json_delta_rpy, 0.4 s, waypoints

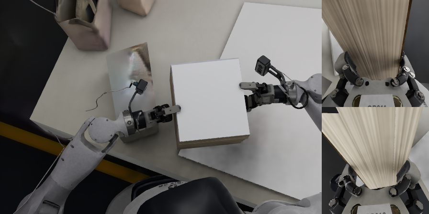R 383 -245 245, 13 98 -14, -21 -11 -97, 126. L 365 -54 248, 17 -98 -9, -16 -11 98, 126. Camera 129 33 1247, 24 -3 -97, -14 -99 0

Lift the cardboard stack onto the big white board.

{"right": {"position": {"x": -19.3, "y": -7.9, "z": 13.6}, "rotation": {"roll": 1.5, "pitch": -0.8, "yaw": 2.0}}, "left": {"position": {"x": -25.1, "y": -34.2, "z": 23.9}, "rotation": {"roll": -3.0, "pitch": -1.9, "yaw": -2.7}}}
